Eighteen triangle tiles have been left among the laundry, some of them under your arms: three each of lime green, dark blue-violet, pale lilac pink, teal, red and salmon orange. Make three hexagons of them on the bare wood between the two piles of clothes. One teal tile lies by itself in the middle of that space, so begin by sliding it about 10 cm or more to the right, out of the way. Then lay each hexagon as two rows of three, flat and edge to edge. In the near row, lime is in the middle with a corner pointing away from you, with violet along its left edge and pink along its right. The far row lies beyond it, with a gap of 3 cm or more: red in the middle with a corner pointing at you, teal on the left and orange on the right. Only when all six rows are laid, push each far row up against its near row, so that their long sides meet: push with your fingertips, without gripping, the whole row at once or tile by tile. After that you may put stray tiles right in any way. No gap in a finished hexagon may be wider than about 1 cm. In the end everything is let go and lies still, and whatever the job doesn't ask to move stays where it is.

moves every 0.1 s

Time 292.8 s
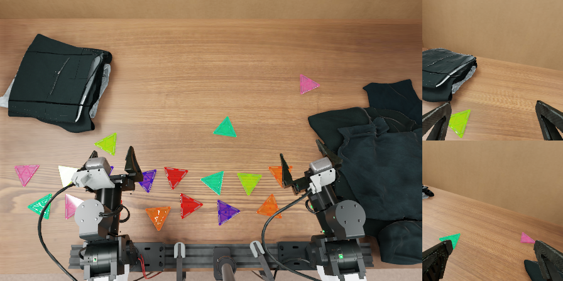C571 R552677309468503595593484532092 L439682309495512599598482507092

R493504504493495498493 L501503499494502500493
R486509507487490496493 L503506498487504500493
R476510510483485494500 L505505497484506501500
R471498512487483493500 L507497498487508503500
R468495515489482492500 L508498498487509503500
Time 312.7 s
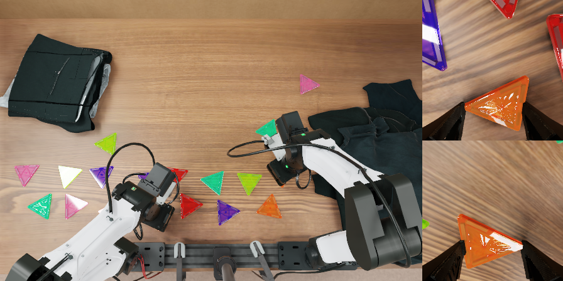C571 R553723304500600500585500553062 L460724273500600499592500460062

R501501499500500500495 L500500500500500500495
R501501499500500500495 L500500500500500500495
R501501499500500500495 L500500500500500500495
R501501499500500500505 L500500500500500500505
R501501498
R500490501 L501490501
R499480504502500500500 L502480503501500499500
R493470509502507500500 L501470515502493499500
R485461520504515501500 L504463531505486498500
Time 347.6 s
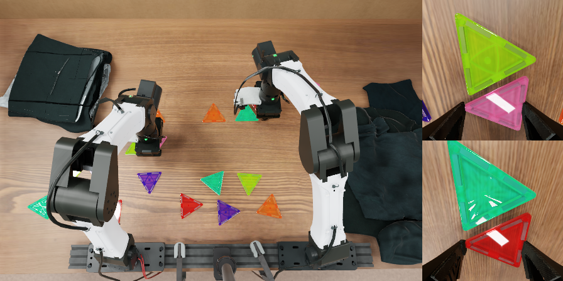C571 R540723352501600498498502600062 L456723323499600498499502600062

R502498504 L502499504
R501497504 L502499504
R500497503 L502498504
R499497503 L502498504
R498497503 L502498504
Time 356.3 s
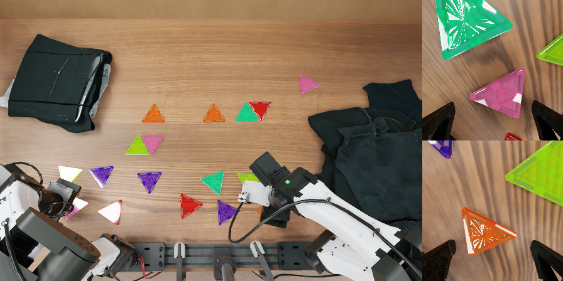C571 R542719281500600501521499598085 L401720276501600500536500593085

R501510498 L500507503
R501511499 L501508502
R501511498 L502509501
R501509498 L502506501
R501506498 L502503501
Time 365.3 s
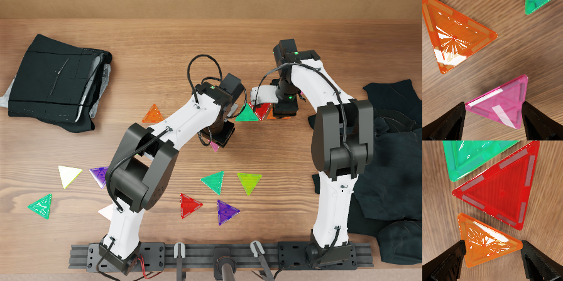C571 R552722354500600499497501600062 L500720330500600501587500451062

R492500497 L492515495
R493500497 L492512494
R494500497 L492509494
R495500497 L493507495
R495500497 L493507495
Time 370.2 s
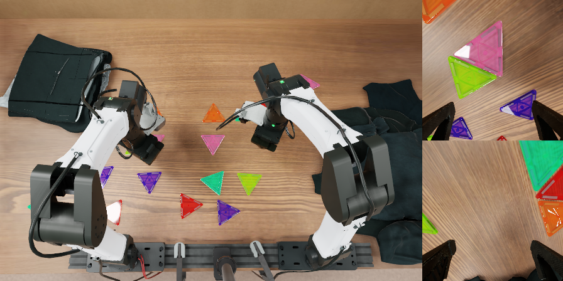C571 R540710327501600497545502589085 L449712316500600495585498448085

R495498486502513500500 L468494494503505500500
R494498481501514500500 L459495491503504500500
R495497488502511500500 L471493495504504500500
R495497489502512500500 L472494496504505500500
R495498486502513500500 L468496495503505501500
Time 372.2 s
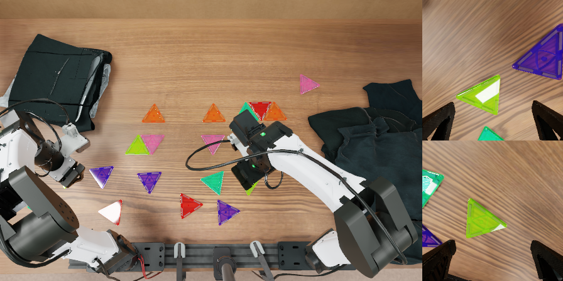C571 R530711300501600498583500556085 L399714302502600498582497442085

R498503497502509500500 L482496503501503502500
R499507499501509500500 L485498504501502502500
R500508498501508500500 L486499502
R500508498501508500500 L486499503
R500509497501507499500 L486499504502502502500
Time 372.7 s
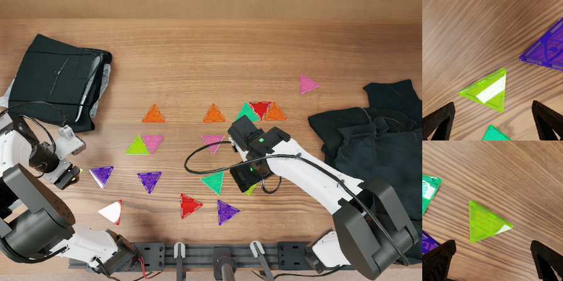C571 R529714299501600499587500549085 L396716301503600497581496441085

R500509498500507499500 L486499504501502502500
R500508498500507499500 L486499504
R501506499500505499500 L488498504
R501505499500503499500 L489496505502500503500
R502504500 L490494505502500503500
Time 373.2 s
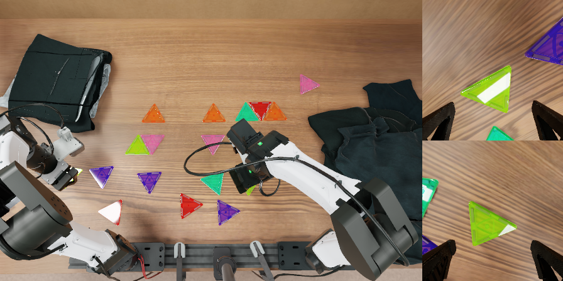C571 R529715298500600499590500544085 L395717301503600497580496440085

R501503501 L491494505
R501503501 L492494504
R501503501 L492494504
R501503501 L493495504
R502502500 L495497503
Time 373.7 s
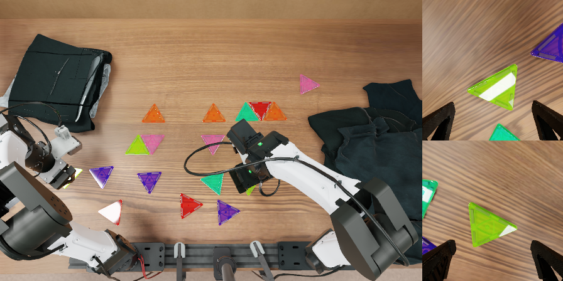C571 R529715298500600499590500543085 L393716302501600499580498440085

R501502500 L497498501
R501502500
R501502500
hold
hold
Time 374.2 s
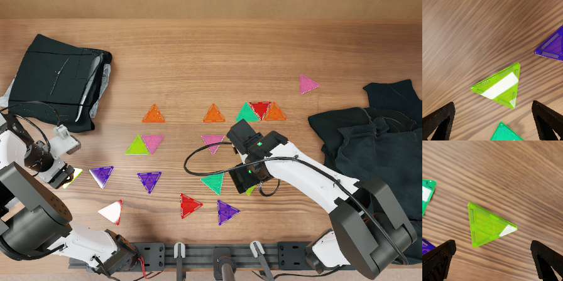C571 R529716298500600499590500543085 L392716302500600499580499440085

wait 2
R500506500 L501506500
R500511500 L502511500
R501513499 L503514499
R502511498 L506516496
R501508499 L509516494497500497500
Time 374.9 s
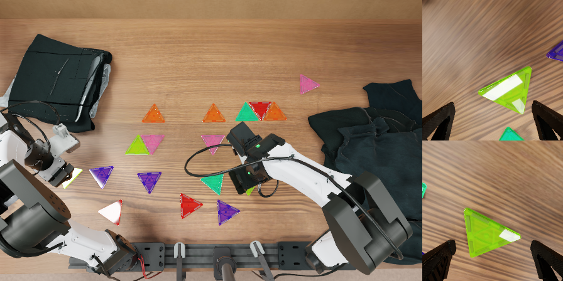C571 R529720298500600499590500543085 L391718304498600501580502440085

R501507500 L510516493497500497500
R500507500 L509516493498500497500
R501508500 L510517493498500497500
R501506499 L510515493497500497500
R501503499 L510512492497500497500
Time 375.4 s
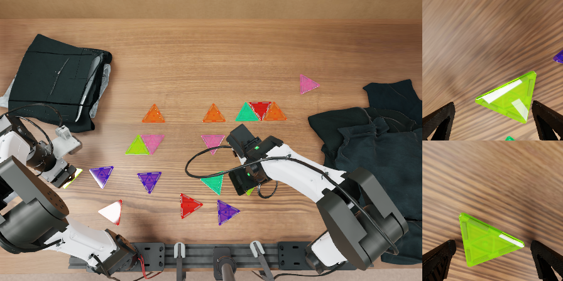C571 R529723298501600499590500543085 L391721304499600500580501440085

L509509493498500498500
L509508493
L509507493498500498500
L509506493498500498500
L507504496
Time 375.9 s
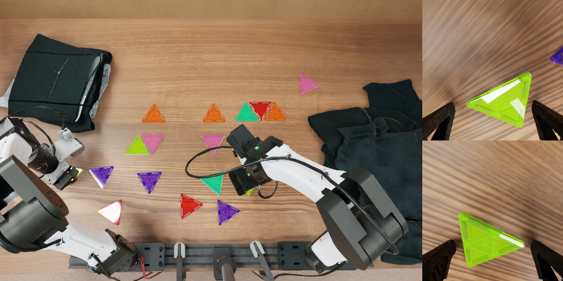C571 R529723298501600499590500543085 L392723303500600499580499440085

L504502498
L502501500
hold
hold
R500500501500500500471 L501500500500500500471
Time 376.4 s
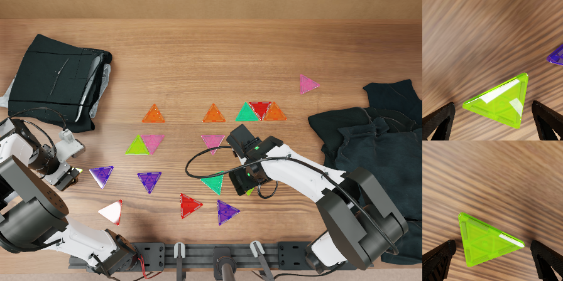C571 R529723298501600499590500543077 L393723302501600499580499440077

R500500501500500500471 L501500500500500500471
R500500501500500500487 L501500499500500499487
R500500501500500500495 L501500500500500499495
R500500501500500500495 L501500500500500500495
R500500501500500500495 L501500500500500500495
R499500501500500500505 L501500500500500499505
hold
R498490503501500501500 L498486503501500501500
R496480505 L495473506502500502500
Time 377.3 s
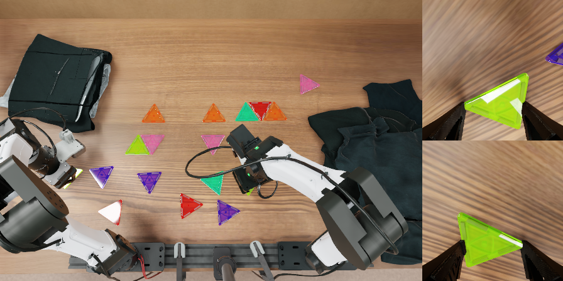C571 R530723297501600498590500543062 L393723301502600497580496440062

R498471506502505501500 L506462507502505501500
R498463509503510502500 L513452513504510503500
R499467514504512503500 L524460518505513504500
R499474519505513503500 L530474522506513504500
R501481519504513503500 L534485520505512503500
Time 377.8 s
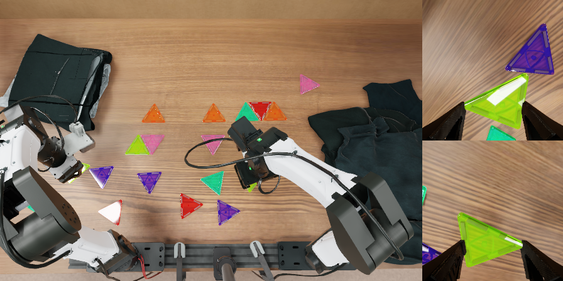C571 R530716298502600496593499536062 L402712304502600497572497431062

R502485517504513502500 L539492514503510501500
R503488516503513502500 L540495512502509501500
R503489516503513501500 L540496513502508501500
R504491516502512501500 L540497513502507501500
R504492516502512501500 L540499512503507501500
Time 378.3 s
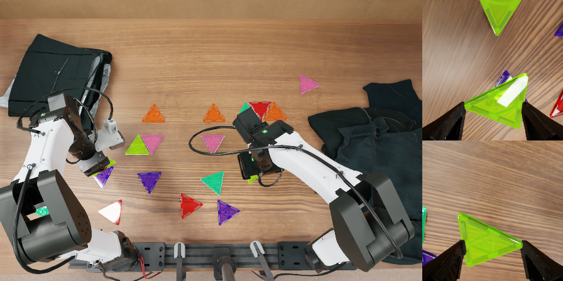C571 R532714303501600498598499520062 L422713309501600496557496418062

R505493516501512501500 L540500513503507501500
R503493512501509501500 L526498509503503500500
R503493513501509501500 L526497510503503500500
R503492513502510501500 L532497511503505500500
R504492515502512501500 L540498513502507500500
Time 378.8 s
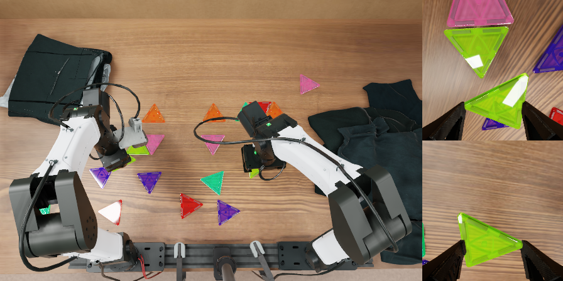C571 R534714307501600498600499509062 L436713312500600497547497412062

R504492516502512501500 L542498514502508500500
R504493516501513501500 L541498515502507500500
R505493516501513500500 L542497518502507499500
R505493515501513500500 L542495522503507499500
R505493516502512501500 L543494523503507499500
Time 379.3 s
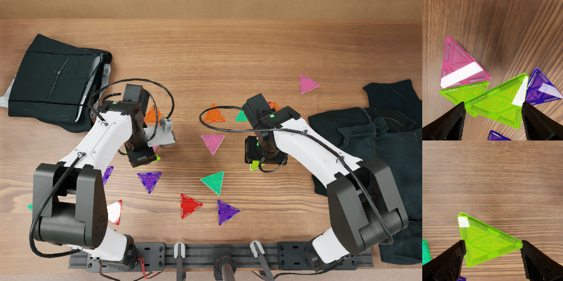C571 R536714311501600498600499495062 L453714316499600496533497406062

R505492516502512501500 L544494521503507499500
R505492516502513501500 L544495520503507499500
R505492516501513501500 L544495519502507499500
R505493516501513500500 L544495519502507499500
R505493516501513500500 L544497519502508499500
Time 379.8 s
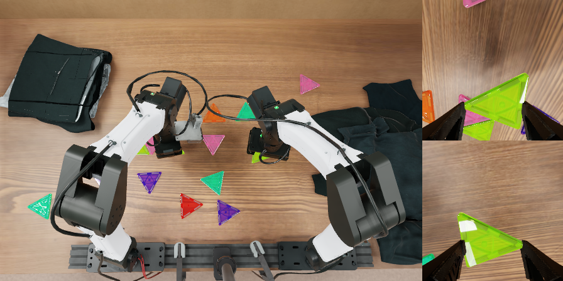C571 R538714316501600498598499481062 L471714322498600498520498402062

R505493516502513500500 L542499517502508499500
R506493515502512501500 L537500515501508499500
R505493512502509501500 L525499511501505499500
R504493512501509500500 L519503511501505499500
R503494512501509500500 L516506510501506498500
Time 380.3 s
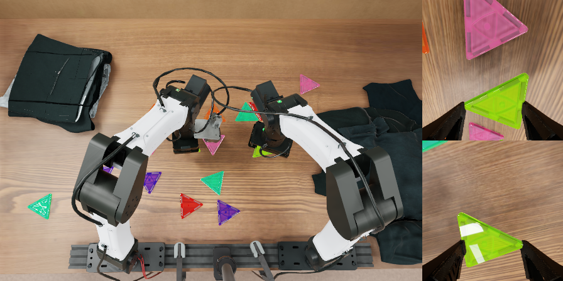C571 R539714319501600498595499469062 L481716324498600497510498401062

R503495513502510500500 L517508510501507498500
R504495511502509501500 L516507509502508498500
R503494510502507501500 L514503510502507498500
R503495510502507501500 L511502509502505498500
R502497510502508501500 L509503509502503498500
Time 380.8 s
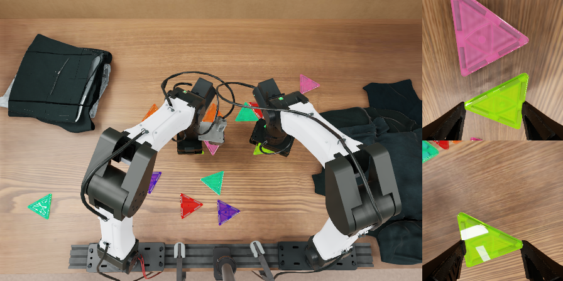C571 R540715320501600497592498462062 L484720325497600497505497400062

R502500510502508500500 L508505508502502498500
R501501510502509501500 L507506506502502498500
R501501510502508501500 L506508504
R501498509502507501500 L505507501
R501497507502505501500 L503506498
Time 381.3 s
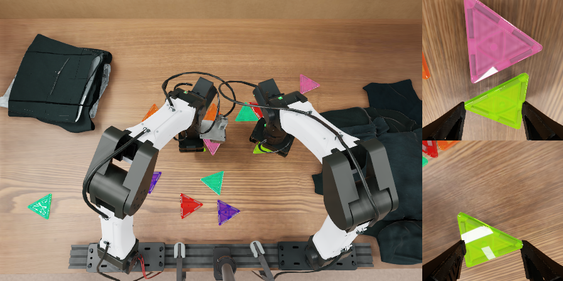C571 R541717321501600496589497455062 L485722327499600500505500400062

R501495507502503501500 L503505498
R501495507502502501500 L503504499
R501495507502502501500 L503504499
R500495507502502501500 L503504499
R500495506 L503503499
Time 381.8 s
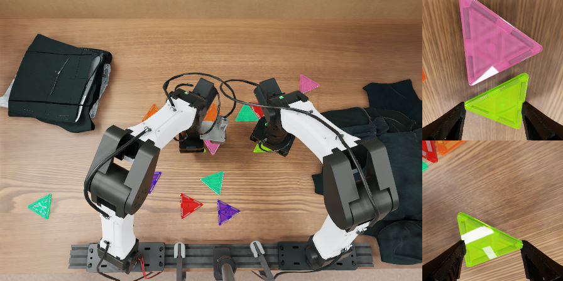C571 R541717322501600497588498453062 L485723327498600499504499400062

R499496505 L502501499
R499497503
R499498502
hold
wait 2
R499505499 L503500499500501500500
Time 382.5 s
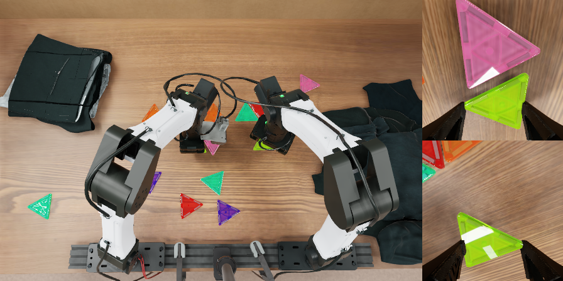C571 R541716323500600498588499453062 L486723326499600499503499400062

R498509499 L505500498
R498513497 L506500497
R499516493 L505500497499501501500
R500516490497499499500 L503500498
R501518487496499498500 L503500499
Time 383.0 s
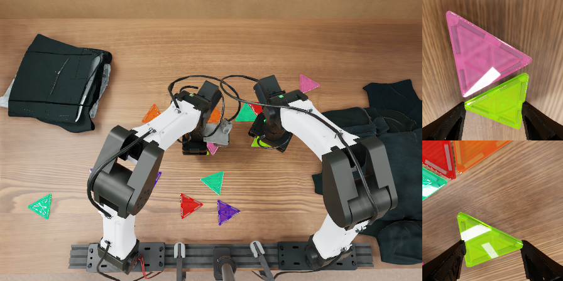C571 R540717326499600503588502452062 L488723325499600498500498400062

R502518486495499498500 L504498501
R502520486495499498500 L505497501
R502518486495499498500 L504497501
R502515486496499498500 L503497502
R501512487496499498500 L502497502
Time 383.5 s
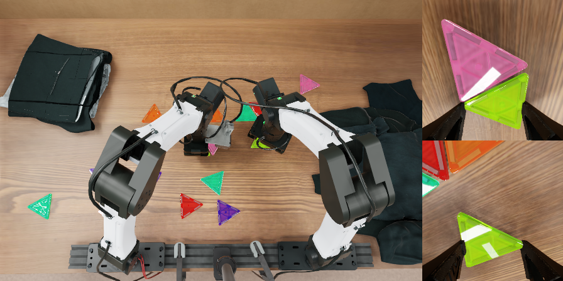C571 R540720326499600502588502452062 L489723324499600498499498400062

R501510487496498498500 L501497503
R502510487496498498500 L501497503
R502510487496499498500 L501497503
R502508489497499499500 L501497503
R501505494 L502498503
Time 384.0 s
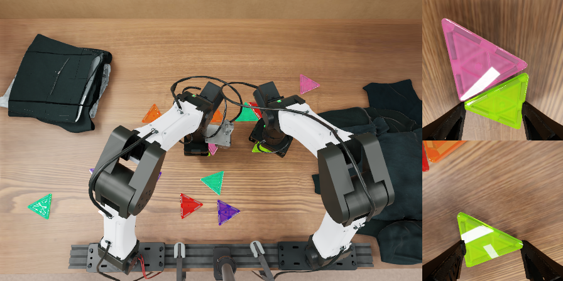C571 R541722323500600499588499452062 L489723324498600498500498400062

R499502498 L502498503
L501498502
hold
hold
hold
hold
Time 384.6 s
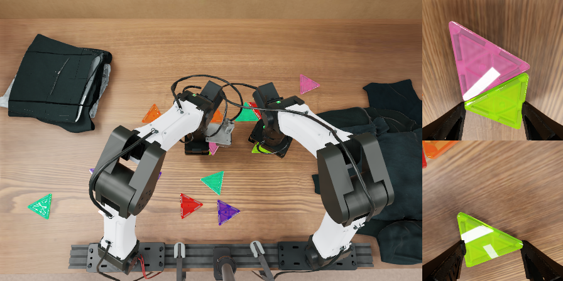C571 R541723323500600499588499452062 L489723325499600498501498400062

R500500500500500500524 L500500500500500500524
R500500500500500500523 L500500500501500500524
R500500500500500500513 L500500500500500500513
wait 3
R499497503501500500500 L501496504502500499500
R498493507502500501500 L503492507503500498500
R498485506 L503482507503500498500
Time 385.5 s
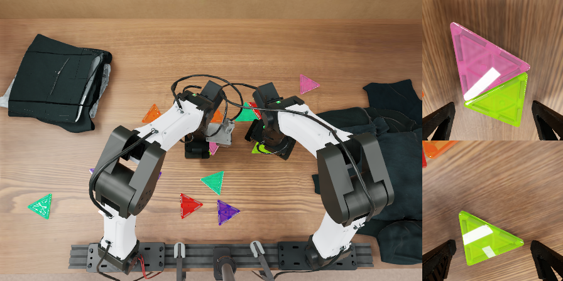C571 R541723323500600499588499452085 L489722325499600499501499400084

R498476506 L503473506503500498500
R493465501502491501500 L494463496501492499500
R487455498504483502500 L487454489501484500500
R475459494506477504500 L478460485503478499500
R467467492508474506500 L474471484506475497500
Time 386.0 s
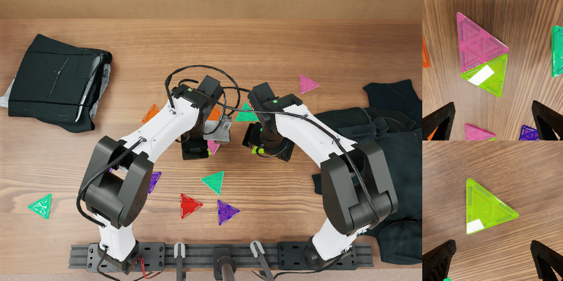C571 R537715317502600495594497466085 L486711321498600497514497401084

R473477494506480505500 L474486484504480498500
R474484488505480504500 L469497479501479500500
R473489483504479504500 L468501476501478500500
R478490484503483503500 L471499479500481500500
R476492484504482504500 L470497480502480499500
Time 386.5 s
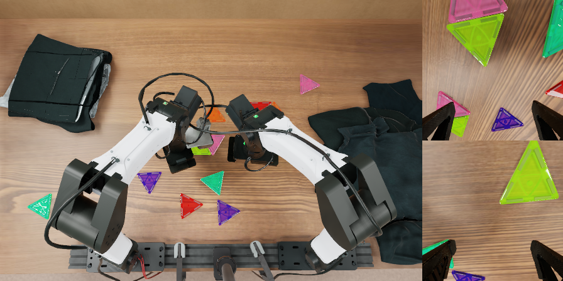C571 R526714311500600498600500493085 L475710313498600497538498408084

R473495483504480505500 L468499477502479499500
R477494485503483504500 L471500478501482500500
R475493483503481504500 L472500479501481500500
R472492482504480504500 L469501476501479500500
R477492485503483504500 L472501479501482500500
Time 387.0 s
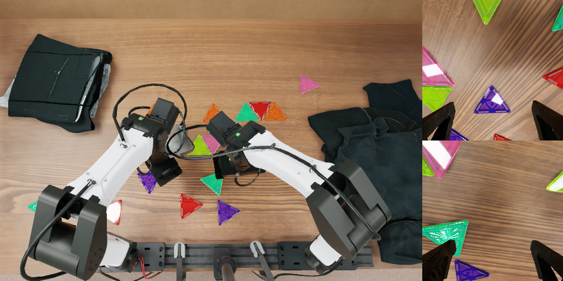C571 R516716302499600499598501518085 L464710304499600497559498419084

R476490484504482504500 L472501479502481499500
R473489483504480504500 L469503475502479500500
R477489485504483504500 L473503477501482500500
R474489485504482504500 L473502477501482500500
R472489484504480505500 L469503474500480500500
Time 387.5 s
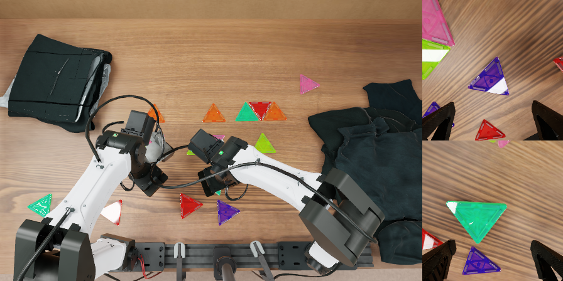C571 R507716294497600500592502540085 L453710296500600499577499436084

R476489488504483504500 L473504477500483500500
R472489487504482504500 L473504475500483500500
R468489486505480504500 L470505471500481500500
R470488490505483505500 L475505474499484500500
R468489490505482505500 L475504474500484500500
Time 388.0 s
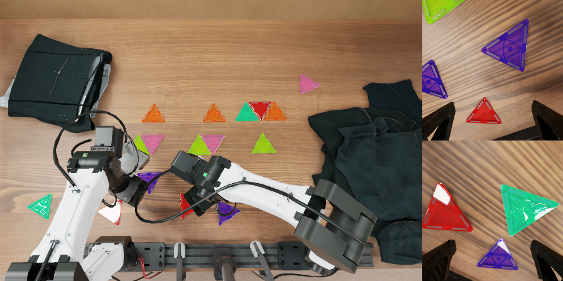C571 R499715285495600501579503562085 L442710289500600500590500457084

R467490490505481504500 L473505473499483500500
R469491492505483503500 L476505474499485500500
R471490492505483503500 L480506477499487500500
R474490495505484504500 L482506477499489500500
R474490496505485504500 L484506478499490500500
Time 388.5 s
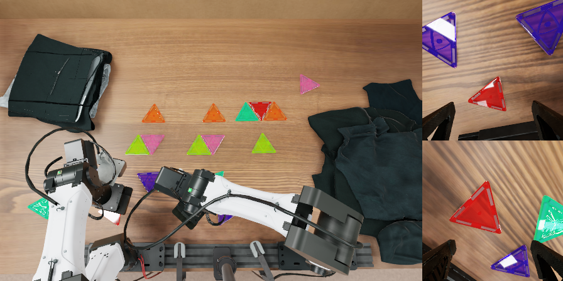C571 R490715279494600502563502577085 L432710281500600500598500480084

R477490498504487504500 L487505481499492500500
R480493500504488503500 L491509484499493500500
R483494502504489503500 L495511486499494500500
R485495503504490503500 L497513488498494500500
R486495504504490504500 L496512491499494500500
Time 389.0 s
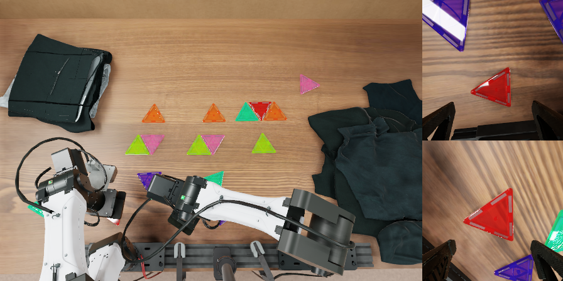C571 R487716277493600503552501585085 L429712278501600500599499490084

R486495504504490504500 L496512491499493500500
R488497502503490503500 L497513489499492500500
R490497501503492502500 L498512490498493500500
R492497502502494502500 L499509491498495500500
R493495503502496502500 L499507493499497500500
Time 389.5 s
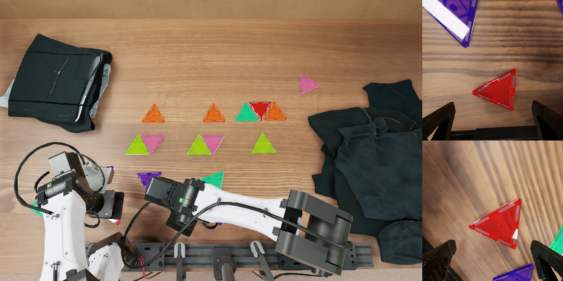C571 R485717276490599504545501589085 L428714277501600500600499496084

R494495504 L500506493
R495495504 L500506493
R495495504 L500506493
R495495504 L500506493
R495495503 L500504495
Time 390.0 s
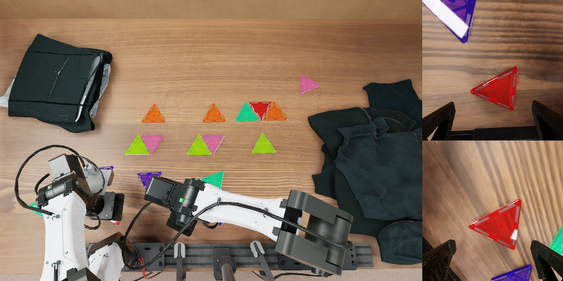C571 R484717277490599505543500590085 L428716275501600499600499498084

R495495503 L500501498
R496496502
R498498501
hold
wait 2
R499505501 L500506499
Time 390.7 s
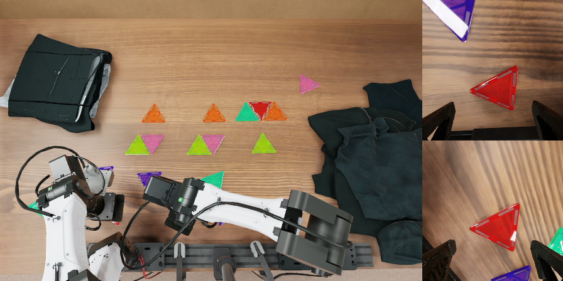C571 R483716277489599505542500591085 L428716275501600499600499498084

R499510501500501500500 L500511499
R501514501 L501513497
R505516499499502497500 L501511497
R507515498499502497500 L501510497
R508515498499501497500 L501509498
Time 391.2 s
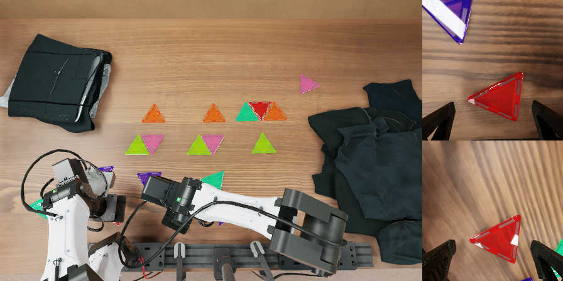C571 R480718278486599507542500591085 L428720275500600501600500499084

R509517497498501496500 L501509497
R512520496498501495500 L501510497
R512519495498501495500 L501508498
R513515495498501496500 L502505498
R514513495498501496500 L501502498
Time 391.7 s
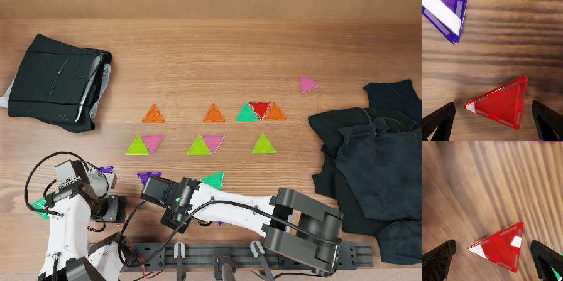C571 R479720279485599507542500591085 L428723275500600500600500499084

R514512495498501495500 L501502498
R513511495498501496500 L501502499
R513511495498501496500 L501501499
R511510496498501496500
R506505497
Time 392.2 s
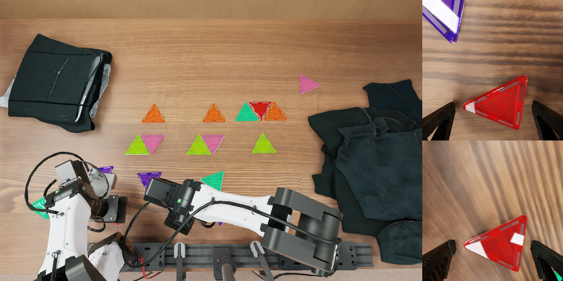C571 R482723278488599506542500591085 L428723275501600500600499499084

R503503498
R503501499
R502501499
hold
hold
R501500499500500500471 L500500500500500500472
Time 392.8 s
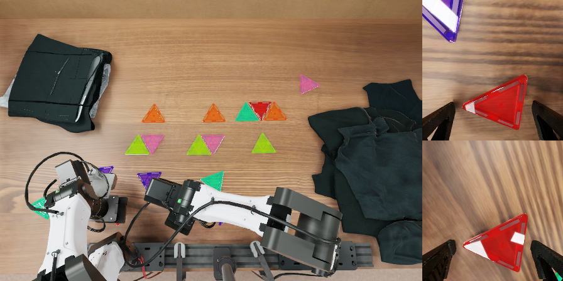C571 R482723277489599506543500590077 L428723274501600499600499499077

R501500499500500500471 L500500501500500500472
R501500499500500500487 L500500500500499500486
R500500500500500500495 L500499500500499500495
R500500500500500500495 L500500501500500500495
R500500500500500500495 L499500501500500500495
R500500500500500500505 L500500501500499500505
hold
R496488501500500502500 L499490502
R493477502501500503500 L498481504501500501500
